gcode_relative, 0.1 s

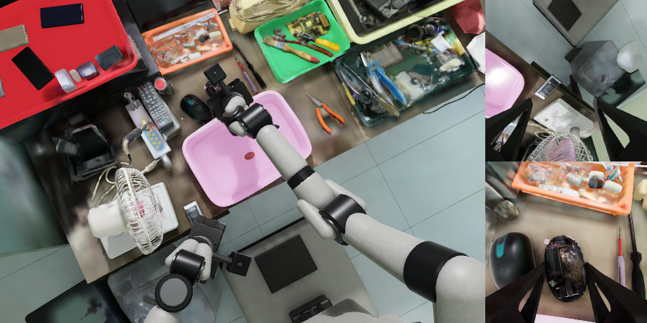R 640 -36 32, 61 10 -79, 17 -99 0, 57. L 296 174 143, -3 -1 -100, -69 73 2, 89. Camera 320 58 1102, 12 -6 -99, -46 -89 0

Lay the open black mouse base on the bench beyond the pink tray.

T1 G91 G1 X0.0 Y0.1 Z-2.2 A0.0 B0.0 C0.0 S25.8
T2 G91 G1 X0.0 Y0.0 Z0.0 A0.0 B0.0 C0.0 S90.0
